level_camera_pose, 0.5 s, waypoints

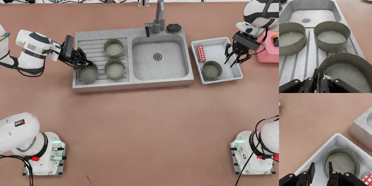R 479 898 519, -34 82 -46, -80 1 60, 32. L -286 925 540, 77 63 -2, -1 -2 -100, 8. Camera 1037, -1 93 36, 100 1 0
R620724380466582454420501560032 L428731385577563498499498400008

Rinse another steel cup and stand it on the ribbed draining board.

R621731383467582453418500557032 L429733387577563499499500400000
